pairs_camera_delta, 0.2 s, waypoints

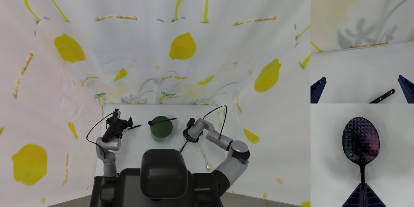R 253 283 1275, -1 41 91, 80 55 -24, 6. L -221 88 1132, 12 -50 86, 99 12 -7, 103. Camera 1299, 1 -41 -91

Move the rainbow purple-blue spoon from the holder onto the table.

R: position x=+0 y=+2 z=+6 rotation rx=+0.0 ry=-0.1 rz=+0.1 grip=-6
